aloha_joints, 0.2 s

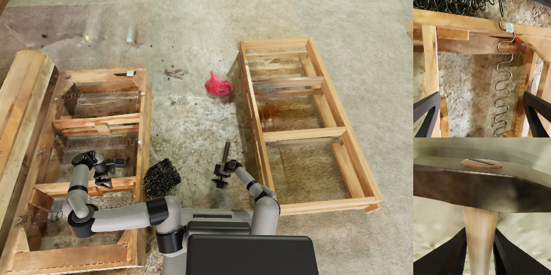R joints -19 15 -39 -69 -95 -39 -53, 451 -72 21, 15 -1 -99, 21 98 3, 27. L joints -28 103 -33 -95 18 -9 -90, 287 495 347, -31 -24 -92, -92 -15 35, 89. Camera -105 42 1448, 50 -1 -87, 1 -100 1
[-0.497, 1.792, -0.584, -1.652, 0.320, -0.155, -1.571, 0.99, -0.335, 0.253, -0.687, -1.204, -1.665, -0.689, -0.922, 0.30]

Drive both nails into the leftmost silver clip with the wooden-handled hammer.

[-0.497, 1.792, -0.584, -1.652, 0.320, -0.155, -1.571, 0.99, -0.337, 0.254, -0.687, -1.203, -1.664, -0.689, -0.920, 0.60]
